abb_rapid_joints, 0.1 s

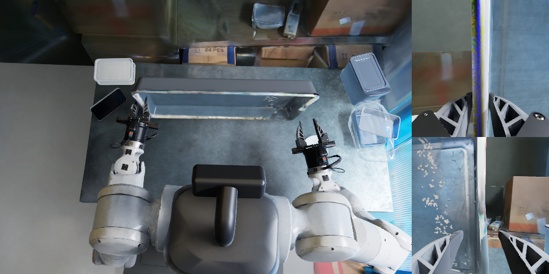R joints -103 -39 49 -75 39 -59 -13, 376 -311 202, 97 23 9, 22 -97 3, 49. L joints 104 -75 -90 -72 -16 -39 -13, 446 266 201, 98 -15 11, -15 -99 -3, 16. Camera -45 41 1361, 30 0 -96, 3 -100 1
T_ROB_R: MoveAbsJ [-102.6,-39.0,48.6,-75.1,38.5,-59.3,-13.2], vmax, fine, tool0;
T_ROB_R: g_MoveTo 48.6;
T_ROB_L: MoveAbsJ [103.6,-75.3,-89.9,-71.7,-16.1,-38.9,-12.8], vmax, fine, tool0;
T_ROB_L: g_MoveTo 16.5;

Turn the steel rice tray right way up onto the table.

T_ROB_R: MoveAbsJ [-103.2,-43.0,52.2,-72.1,36.8,-59.4,-11.6], vmax, fine, tool0;
T_ROB_R: g_MoveTo 47.7;
T_ROB_L: g_MoveTo 0.0;
